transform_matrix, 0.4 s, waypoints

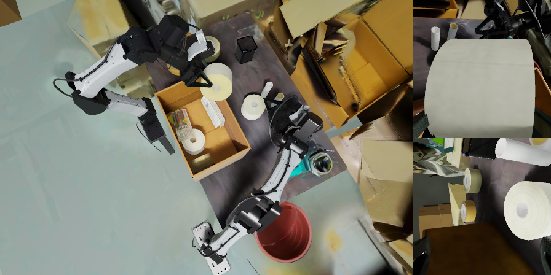R 448 61 174, 3 91 -42, 17 -42 -89, 98. L 255 216 343, 61 -52 -60, -35 -85 39, 73. Camera 75 -122 1047, 11 22 -97, 89 -46 0
right matrix: 0.985 0.168 0.028 0.448 0.046 -0.419 0.907 0.061 0.164 -0.892 -0.421 0.174; gripper: 0.098
left matrix: 0.713 -0.348 0.608 0.255 0.028 -0.853 -0.521 0.216 0.700 0.389 -0.599 0.343; gripper: 0.073

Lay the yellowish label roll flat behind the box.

right matrix: 0.986 0.167 0.027 0.448 0.046 -0.420 0.906 0.062 0.163 -0.892 -0.422 0.174
left matrix: 0.625 -0.056 0.779 0.336 0.485 -0.754 -0.443 0.260 0.612 0.654 -0.444 0.356; gripper: 0.032
